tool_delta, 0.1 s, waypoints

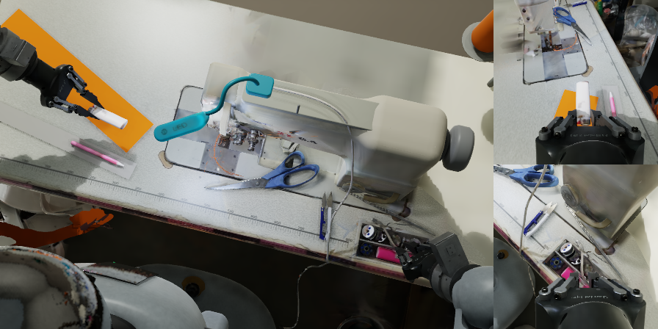R 305 1216 141, -20 90 38, 88 0 47, 16. L -303 1185 411, 60 76 -25, -42 3 -91, 22. Camera 1267, 0 97 25, 100 0 0

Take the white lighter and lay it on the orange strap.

R499500511500500500498 L429456458495502501478
